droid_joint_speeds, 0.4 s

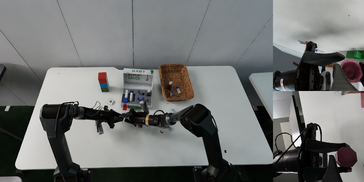R joints 40 128 -55 -40 -50 106, 309 89 80, 28 89 -37, -19 -32 -93, 44. L joints 0 119 -46 -85 56 -47, 311 119 75, 12 -83 -54, 89 33 -31, 27. Camera -89 43 963, 55 -2 -84, -2 -100 1

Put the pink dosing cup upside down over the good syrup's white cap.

[0.03, 0.06, -0.09, 0.02, 0.03, 0.01, 0.55, 0.00, 0.00, 0.00, 0.00, 0.00, 0.00, 0.83]
